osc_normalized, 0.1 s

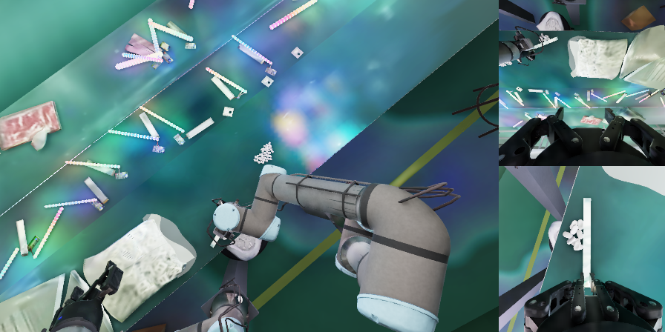R 290 49 17, 1 -3 -100, 94 33 0, 15. L 377 365 436, 49 1 -87, 1 100 1, 88. Camera 295 -32 1059, 9 -7 -99, -63 -77 0

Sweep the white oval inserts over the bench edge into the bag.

[-0.018, -0.008, 0.002, -0.002, 0.000, -0.019, 1.00, 0.000, 0.000, 0.000, 0.000, 0.000, 0.000, -1.00]
